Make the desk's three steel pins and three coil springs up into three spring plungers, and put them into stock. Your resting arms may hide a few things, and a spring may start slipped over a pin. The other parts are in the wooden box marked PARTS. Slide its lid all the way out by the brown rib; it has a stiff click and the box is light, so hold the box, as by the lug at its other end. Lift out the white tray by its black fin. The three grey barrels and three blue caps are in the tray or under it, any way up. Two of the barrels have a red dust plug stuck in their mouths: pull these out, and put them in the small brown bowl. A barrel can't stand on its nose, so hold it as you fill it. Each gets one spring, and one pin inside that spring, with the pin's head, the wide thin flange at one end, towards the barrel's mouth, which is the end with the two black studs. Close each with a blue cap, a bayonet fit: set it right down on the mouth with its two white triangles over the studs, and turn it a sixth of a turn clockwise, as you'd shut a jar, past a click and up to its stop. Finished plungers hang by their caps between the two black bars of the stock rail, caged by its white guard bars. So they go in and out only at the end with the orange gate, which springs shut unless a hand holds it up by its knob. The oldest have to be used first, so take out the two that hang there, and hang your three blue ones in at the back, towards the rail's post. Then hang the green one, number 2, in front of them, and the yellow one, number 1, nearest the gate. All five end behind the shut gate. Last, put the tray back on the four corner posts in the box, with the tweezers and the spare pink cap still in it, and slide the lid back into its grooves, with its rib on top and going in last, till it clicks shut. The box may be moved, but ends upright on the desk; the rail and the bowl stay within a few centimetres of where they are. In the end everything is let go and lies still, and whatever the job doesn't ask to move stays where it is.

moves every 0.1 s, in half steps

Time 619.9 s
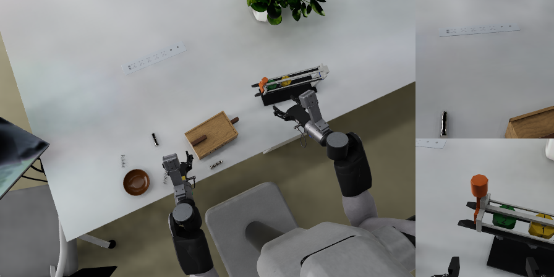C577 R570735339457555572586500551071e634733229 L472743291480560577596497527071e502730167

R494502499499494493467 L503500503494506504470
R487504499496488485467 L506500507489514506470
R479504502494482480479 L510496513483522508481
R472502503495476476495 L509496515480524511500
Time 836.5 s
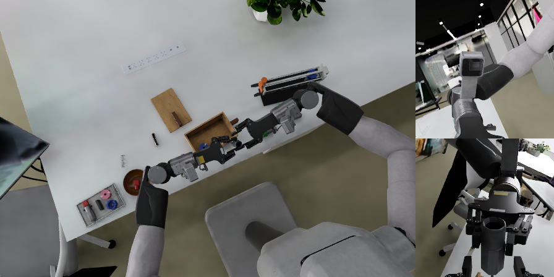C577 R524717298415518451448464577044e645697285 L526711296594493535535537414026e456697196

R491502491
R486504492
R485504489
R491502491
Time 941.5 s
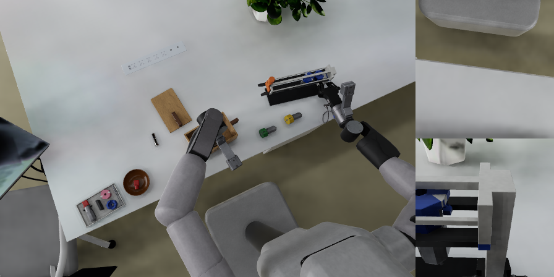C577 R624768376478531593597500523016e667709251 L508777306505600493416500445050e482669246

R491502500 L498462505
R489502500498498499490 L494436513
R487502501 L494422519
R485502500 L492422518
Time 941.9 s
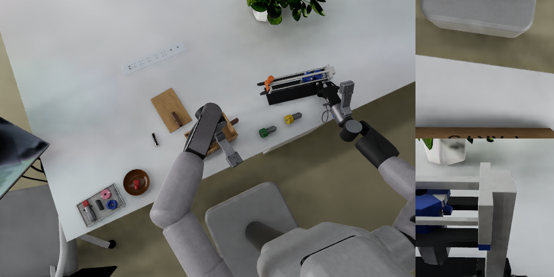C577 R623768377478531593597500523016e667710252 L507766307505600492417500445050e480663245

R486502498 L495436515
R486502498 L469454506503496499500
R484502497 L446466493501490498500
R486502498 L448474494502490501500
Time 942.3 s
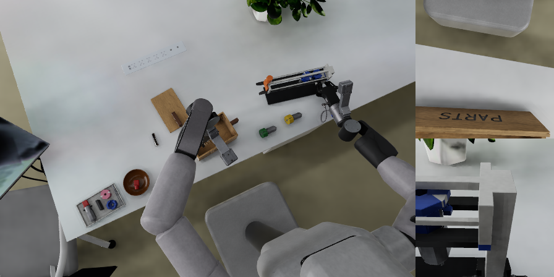C577 R622768377478531593597500523016e666710252 L500758307506600493419500441050e476659242

R486502498500496500490 L449488491502490501500
R484502497 L441500485500486500500
R484502497 L427504483500484500500
R486502498 L456500491503490499500e484486486
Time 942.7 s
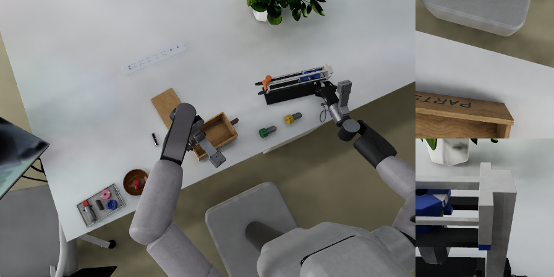C577 R621768378478531593597500523016e666710252 L489758304506600493425500434050e470658238

R486502498 L457502489503490499500e484488486
R486500498 L443502485502488501500
R486500498 L427504483500484500500
R486502496 L456502491500490500500
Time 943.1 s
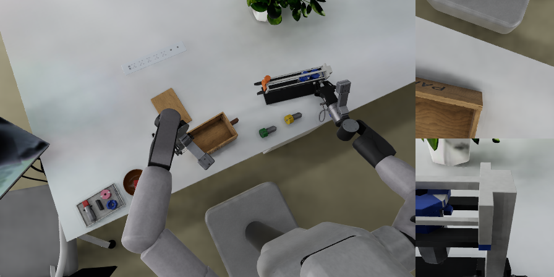C577 R620768378478531592597500523016e666711252 L478759301507600494430500428050e467657234

R486502498500496500490 L457506489500490500500
R484500497 L446510484501488498500
R484500497 L428514481500484500500
R486500498 L457508489500490500500
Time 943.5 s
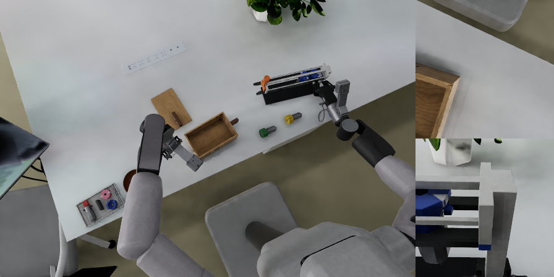C577 R619768378477531592597500524016e665711253 L468761298507600494436500423050e464658231

R486500496 L467522492502494501500
R488500497 L462536492503492499500
R491502496 L456540485500490500500e491538490
R491500496 L474522490e493528492
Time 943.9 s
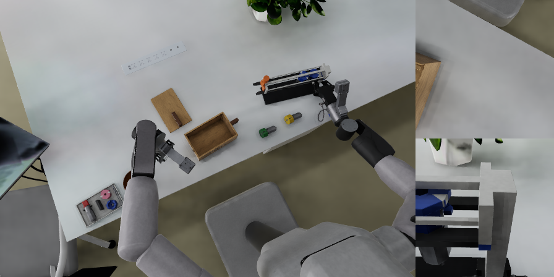C577 R619768378477531592597500524016e665711253 L459768295507600495441500419050e463663230

R490500498 L495522498
R490500498 L497526503
R491500496 L499526502
R491500496 L501520503
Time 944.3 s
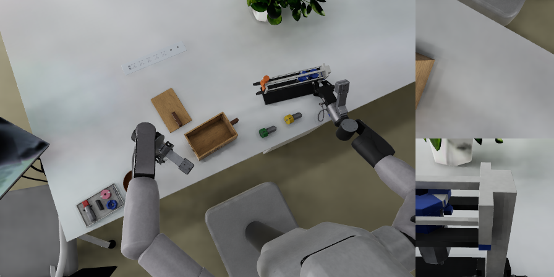C577 R619768378477531592597500524016e665711253 L459773295507600495441500419050e463667230

R490500498 L501518503
R490500498 L500516500
R491500496 L500508500
R491500496 L501506503
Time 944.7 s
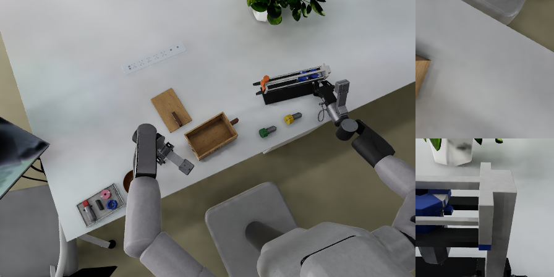C577 R619768378477531592597500524016e665711253 L459776295507600495441500419050e464669231

R490500498 L500510504
R490500498 L501514503
R491500496 L502512501
R491500496 L502506501
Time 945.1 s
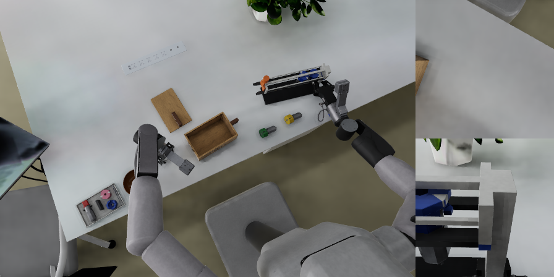C577 R619768378477531592597500524016e665711253 L459778295507600495441500419050e465671231

R490500498
R490500498
R491500496
R491500496
R490500498
R490500498
R491500496
R491500496
R490500498
R490500498
R491500496
R491500496
R490500498
R490500498
R491500496
R491500496
R490500498
R490500498
R491500496
R491500496
R490500498
R490500498
R491500496
R491500496
R490500498500496500524 L500500500498498499514
R490500498500496500524 L500500500498498499513
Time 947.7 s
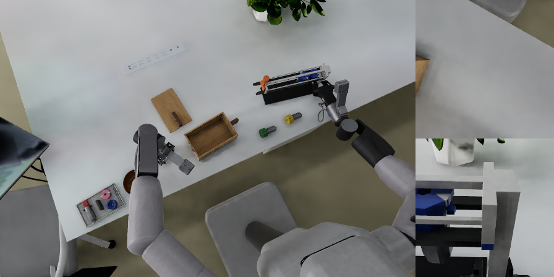C577 R618769378476531592597500525028e665711253 L459778295508600495442500419058e465671232

R493500497500498500518 L499498502500500500509
R498498499500500500505 L499496502
L499496502
R496498500 L498496504
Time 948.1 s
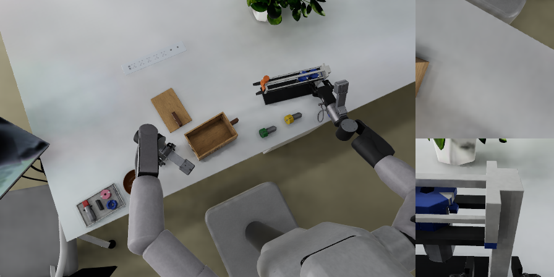C577 R618769378476531592597500525039e665711253 L459779295508600495441500419062e465671232

L497496503
L497496503
L498496504
L498496504
L498496504
L499496502
L499496502
L499482502
L497466503
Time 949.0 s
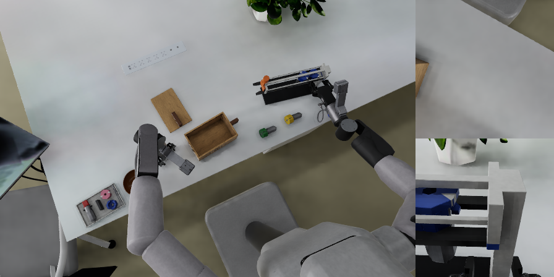C577 R617768378476531592597500525039e665711253 L459777295508600494441500419062e464670231

R503496488 L481448494504502502500
R506492476 L468440483507504503500
R508496482 L474458489505502502500
R511494481 L467476481505506502488
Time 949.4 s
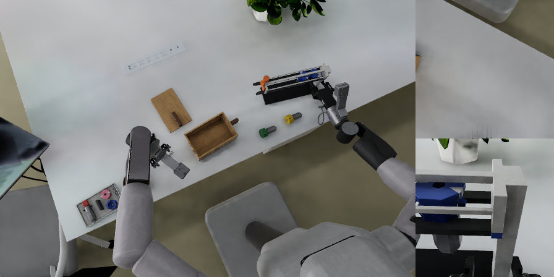C577 R617768374475531592597500526039e667710251 L455769292506600497440501420062e460664226

R511490474 L454484466507510503488
R513490471 L439480455509508504492
R509494480 L464484473505506502500
R509494480 L466484474505506502500e478498457
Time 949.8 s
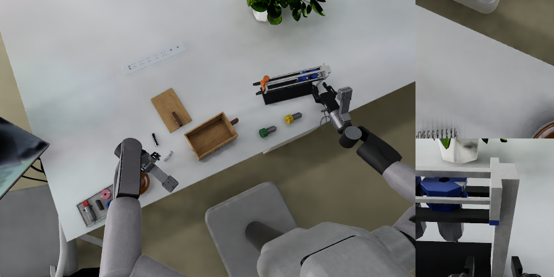C577 R619766370476531592597500526039e671707248 L446767285503600500435503424051e454660217

R511490474 L456482467508510506500e474498445
R511490470 L444482458509508504500
R509494480 L469486475506506501500
R506498492 L466484478505504502500
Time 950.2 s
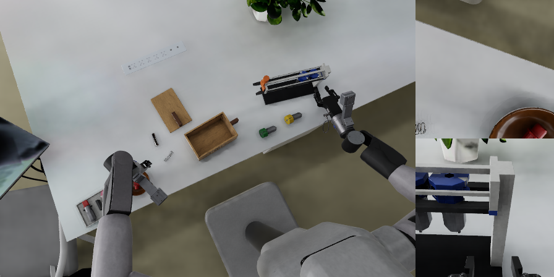C577 R620765365475531592597500526039e674704246 L436765278500600505429504430051e449659206

R504498500 L455482469506510505500
R504498502 L442480459508510506500
R504498502 L466486474507504503500
R504496502 L466486474505504502500
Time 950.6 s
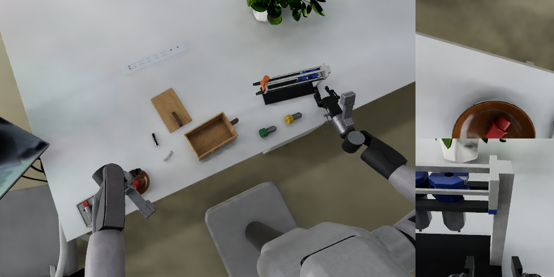C577 R620765364475531592597500526039e674704246 L427762271497600509424504435051e447658197

R504498502 L453482468508510506500
R504498502 L440480458507508508500
L468486475505504502500
L466486478507506503500
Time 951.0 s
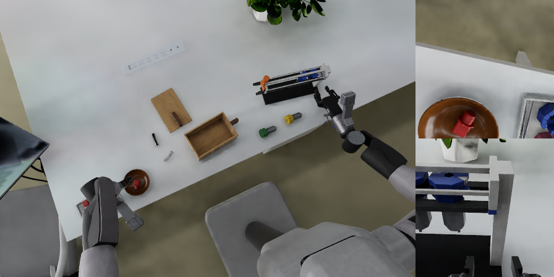C577 R620765364475531592597500526039e674704246 L418760264494599514420503440051e446658189

L453482468508510506500
L445480460506506505500
L465486476505504504500
L471488482505504504500
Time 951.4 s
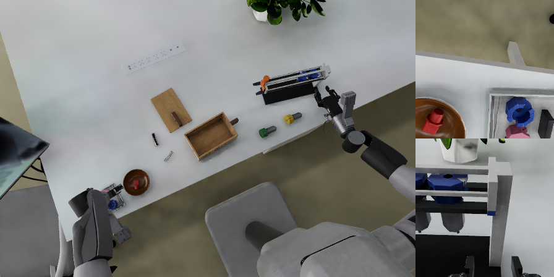C577 R620764365476531592597500526039e675703246 L410758257491598517416502445051e446658182

L471488481505506504500
L471488481505504504500
L478490486
L483490490504502502500
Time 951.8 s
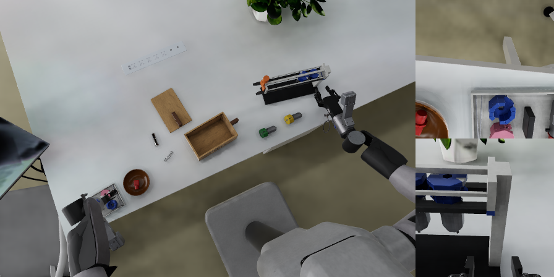C577 R621764365476531592597500526039e675703246 L405757254489597520414501448051e446658179

L482490492
L484492491504500502500
L485492493
L487494494504502502500
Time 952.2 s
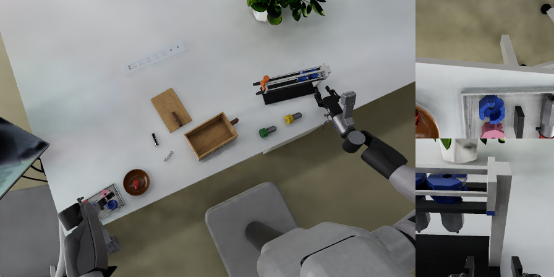C577 R621764365476531592597500526039e675703246 L403756252489597521414501449051e446658177

L487492494
L489494495
L493494501
L497496503
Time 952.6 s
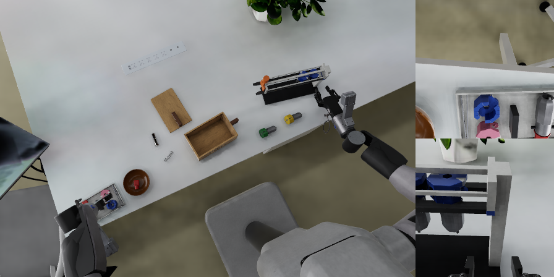C577 R621764365476531592597500526039e675703246 L401756251489597522414501450051e446658176

L498496504
L499496502
L499496502
L497496503
L497494503
L497496503
L498496504
L499496502
L499496502
L498496504
L497496503
L497496503
L497496503
L497496503
L499496502
L499496502
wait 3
L502522495
L506548487501502503500
L512564477
L512560479
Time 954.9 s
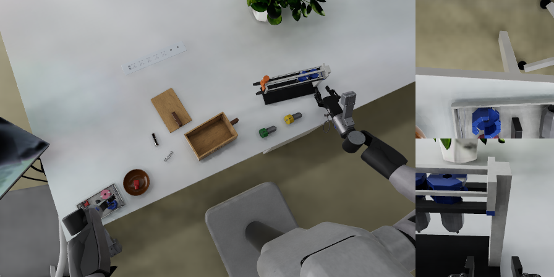C577 R621764365476531592597500526039e675703246 L402764249487596523413500451051e446660176

L509548484
L508538488
L506524492
L504520495
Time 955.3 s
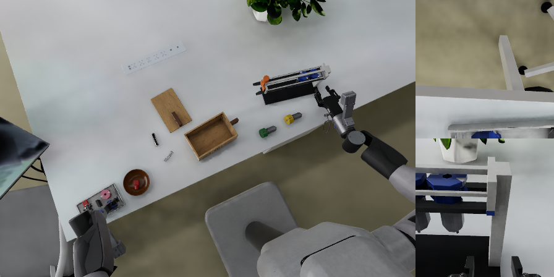C577 R621764365476531592597500526039e675703246 L403770247487597523413500451051e446661177

L503520499
L503522497e500516504
L502518496e500514500
L501516498
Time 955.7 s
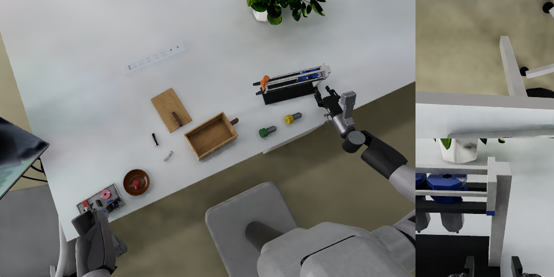C577 R621764365476531592597500526039e675703246 L403773247487597523413500451051e446663178

L501516498
L502516501
L503512499
L503508499500500500473
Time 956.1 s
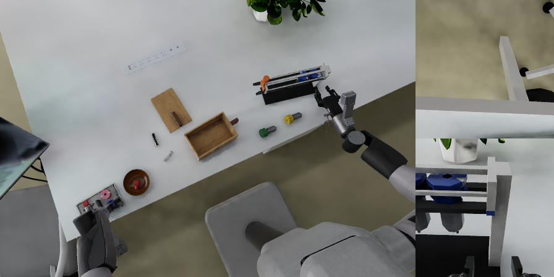C577 R621764365476531592597500526039e675703246 L403776247487597523413500451046e446664179

L503504499500500500473
L503502499498500499483
L503502499498500499488
L503502499500500500488
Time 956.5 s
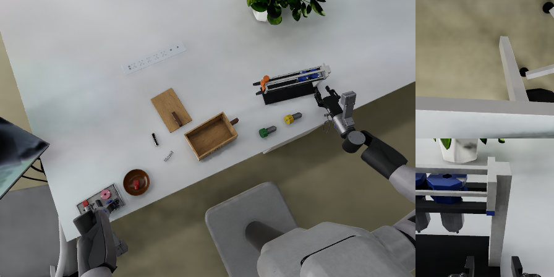C577 R621764365476531592597500526039e675703246 L403776247487597523413500451037e446664179

L503502499500500500488
hold
hold
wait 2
R481494489493492497512 L501478498
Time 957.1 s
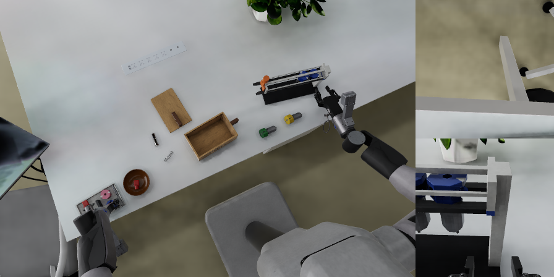C577 R620765364475532591596500526041e675702246 L403775247487597522413500451037e446664179

R464486477487486494512 L501456498
R449476471485480493508 L516442514505500494490
R445476467483476494500 L536440527508500486490
R453478472487480494500 L534452526507500485490
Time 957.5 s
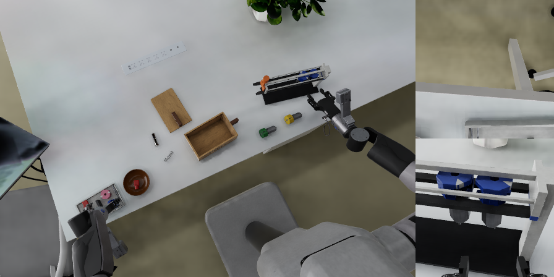C577 R611761358465544583592500539051e679694249 L408766248494597524413506451037e446661174

R457478474489480495500 L542468530508498482490
R453480468486478496500 L557480534511498476490
R456478471487478494500 L558484532510500478490
R451478472488476497500 L558484532508500477490
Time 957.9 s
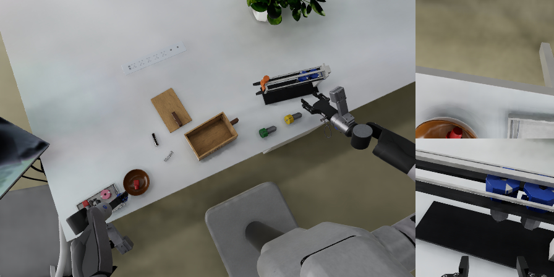C577 R602758352454553571585502553051e681687252 L419761255509595530416523451037e446661174

R449476471490476498500e504482511 L563482535509500475490
R452476474492478499500e500486509 L558484532508500477490
R453476472491476500500 L559486529508500477490
R451476472491474500500 L565486531509500475490
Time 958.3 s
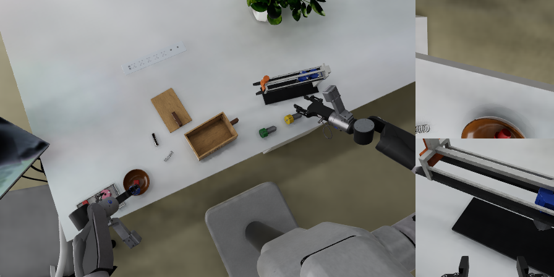C577 R593754347444558560576506565051e682684254 L430758261523591535421538452037e446661176

R453476472491476500500 L561486530507500475490
R451476472492476503500 L561486530506500476490
R449476473494476504500 L560486531507500475490
R452478474494476504500 L561488530507502475490
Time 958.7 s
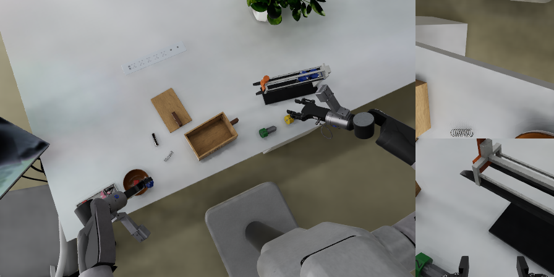C577 R582750339433560542560512579051e681683257 L445755268541582541431557455037e446662179

R452476474495476506500 L558488528506500476490
R452476474497476507500 L561486530506500476490
R452478474495478506500 L559488529506500476490
R452478474496478509500 L561486530506500476490
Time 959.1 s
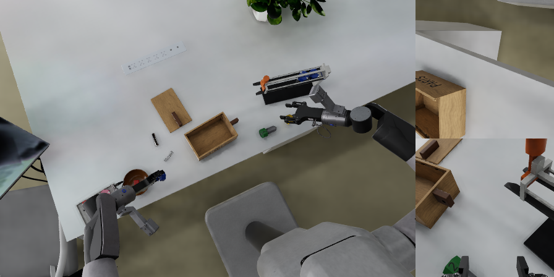C577 R574746333425559529547517587051e679686259 L456752274553572544441569458037e446663182

R451476474497476512500 L563486530507500475490
R452480474495478511500 L561486530507502475490
R452478476497478512500 L559490529506502476490
R451476474499478513500 L560488531506500476490
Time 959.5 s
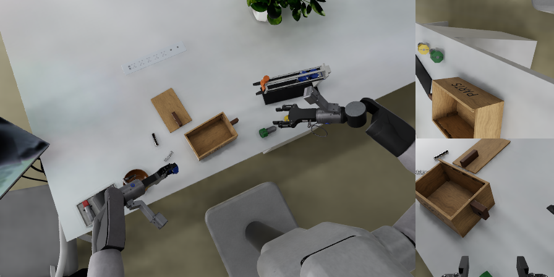C577 R563741326416552511527524593051e674692262 L470748281566558548457582462037e446666188

R452478474499480513500 L559488529506500476490
R451478474500480515500e471536511 L559486529506502476490
R449478473499478517500e466538511 L562486532507502475490
R451478474499480517500 L560486531507502475490
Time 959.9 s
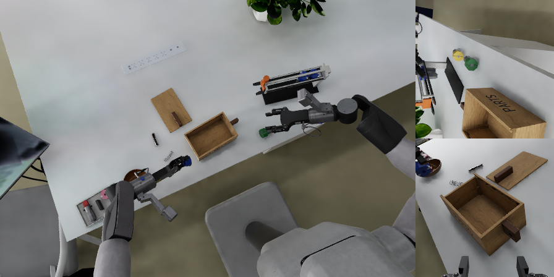C577 R555738321410544498511526596051e669698264 L481745286575544550470589466037e447669193

R452476476499482517500 L559490529504502476490
R449478471498480519500 L561488530504500476490
R451480472501482518500 L561486530506502476490
R451480472501484518500 L562486528507502475490
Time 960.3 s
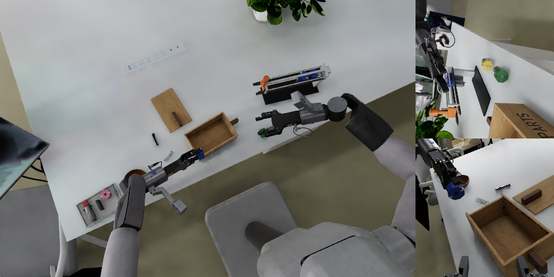C577 R544733314406531484493527596051e662704267 L495741293582526551488595471037e449675200

R449478471499482522500 L563486530505502474490
R453480472499484522500 L559490529504502476490
R472488485500492511500 L560486531506502476490
R489496495 L561486530507502475490
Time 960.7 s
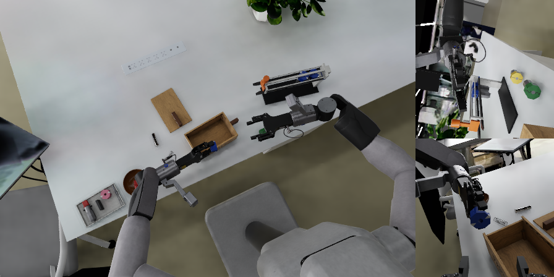C577 R537729310405521476482526595051e656708269 L507737300586508550505597476037e453681208

L558488528506502476490
L537496516502502486490e518514532
L529494513503502488490e516510527
L526494516502502490490
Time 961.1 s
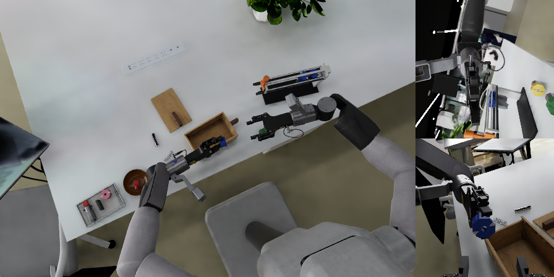C577 R537729310405521476482526595051e656708269 L515735303587497549516596478037e457685214

L528494515502502490490
L524496511502500490490
L518496508501500492490
L514496508501500494490
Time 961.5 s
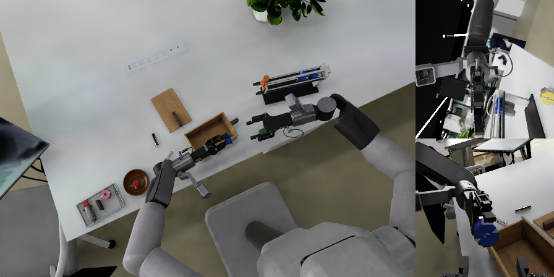C577 R537729310405521476482526595051e656708269 L520735305587492548521596479037e459688217

L511494509502500495490
L514496508503500493490
L515498507501502494490
L514500504500502496490
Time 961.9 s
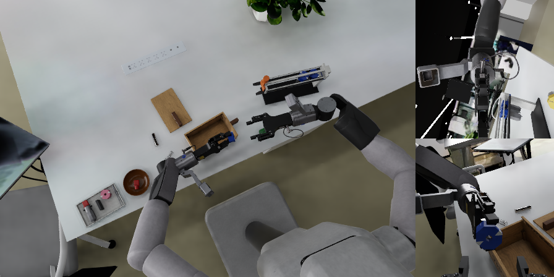C577 R537729310405521476482526595051e656708269 L522734307587487548525595480037e461690219

L505498504
hold
hold
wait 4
R478506495
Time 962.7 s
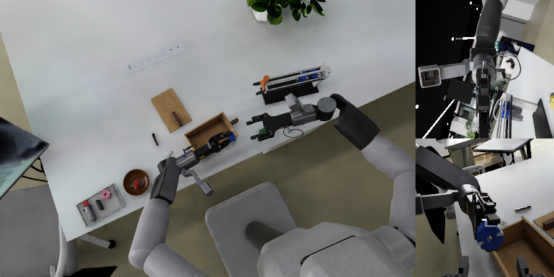C577 R536730310405521476482526595051e655708269 L523734307587486548526595480037e462690219

R457510488
R450510484
R457506488
R467504492
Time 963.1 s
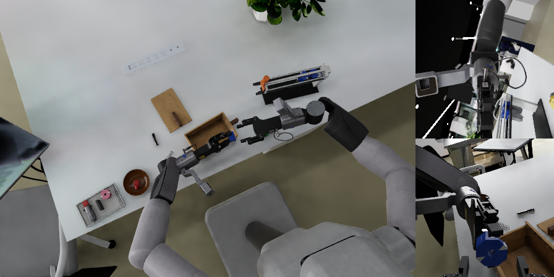C577 R528732307405521476482526595051e650711270 L523734307587486548526595480037e462690219

R476504494
R480504495
R482504496
R484502497
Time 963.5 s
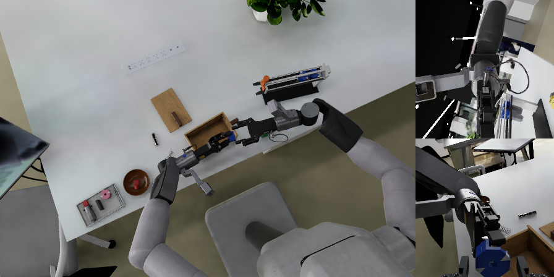C577 R524733306405521476482526595051e648713270 L523734307587486548526595480037e462690219

R490500498
R492502499
R488502497
R486502498
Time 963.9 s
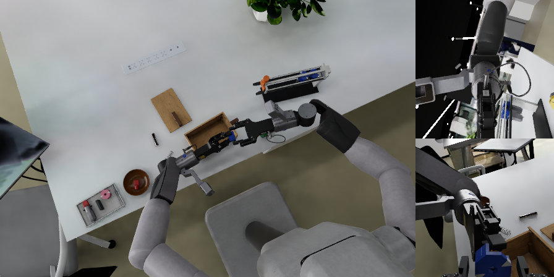C577 R522733306405521476482526595051e646714270 L523734307587486548526595480037e462690219

R490502498
R496500500502500501472
R499500502502500501472
R499500502500500500483
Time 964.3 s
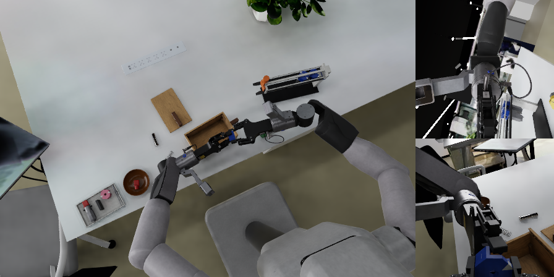C577 R521733306405521476481525595037e645714271 L523734307587486548526595480037e462690219

R500500500500500500488
R502498501500500500488
R502500501500500500488
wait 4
L501500498500500500516
L501500498500500500516
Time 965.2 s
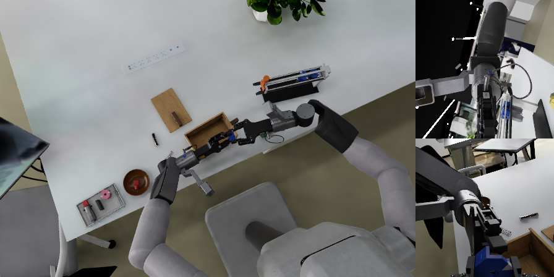C577 R521733305405521476481525595037e645714271 L523734307587486548526595480044e462690219

L500500500500500500512
hold
hold
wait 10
L472506494
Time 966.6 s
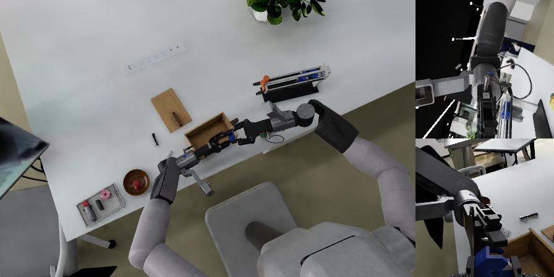C577 R521733306405521476481525595037e645714271 L522734307587486547526595480051e462690219

L445512486
R506512501502500495490 L430518484
R514524502505500489490 L429518483
R519530502506500487490 L430518486
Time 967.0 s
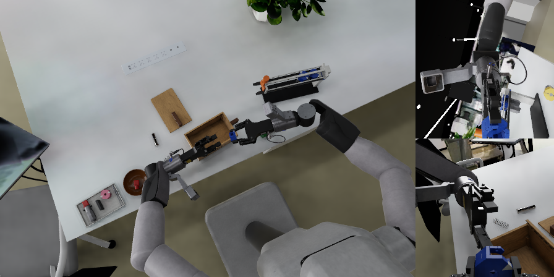C577 R523737306406526477483524595037e647713271 L509736303587487547525595480051e462692218

R513520501504500491490 L454514490e507532484
R517528501504498486490 L451508491499496502500
R523542502506498481490 L439506484499496506500
R529548504507498479490 L424504484498488510500
